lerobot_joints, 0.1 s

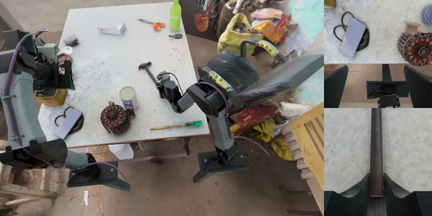R joints 34 125 53 53 10 2, 449 -45 18, 87 37 -32, 40 -92 3, 20. L joints 10 84 111 -86 4 11, 275 351 322, 51 1 -86, -2 -100 -3, 87. Camera -158 -12 861, 48 -3 -87, -9 -100 -2
{"right_j1.pos": 33.6, "right_j2.pos": 124.6, "right_j3.pos": 52.8, "right_j4.pos": 52.8, "right_j5.pos": 10.1, "right_j6.pos": 1.9, "right_grip.pos": 23, "left_j1.pos": 10.3, "left_j2.pos": 84.2, "left_j3.pos": 110.5, "left_j4.pos": -86.3, "left_j5.pos": 4.5, "left_j6.pos": 10.8, "left_grip.pos": 100}

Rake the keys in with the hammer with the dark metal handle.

{"right_j1.pos": 30.4, "right_j2.pos": 127.9, "right_j3.pos": 61.9, "right_j4.pos": 49.4, "right_j5.pos": 14.6, "right_j6.pos": 3.8, "right_grip.pos": 0, "left_j1.pos": 10.3, "left_j2.pos": 84.2, "left_j3.pos": 110.5, "left_j4.pos": -86.3, "left_j5.pos": 4.5, "left_j6.pos": 10.8, "left_grip.pos": 100}
